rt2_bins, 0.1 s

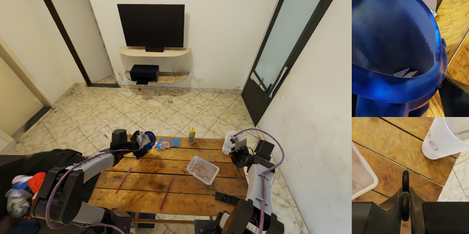R 295 -351 152, 73 26 -63, 42 -90 11, 8. L 382 140 116, 61 -63 -49, -79 -47 -39, 83. Camera -88 -64 832, 70 2 -71, 3 -100 0

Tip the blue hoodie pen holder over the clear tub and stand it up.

0 128 128 128 128 128 128 255 125 119 128 136 127 125 132
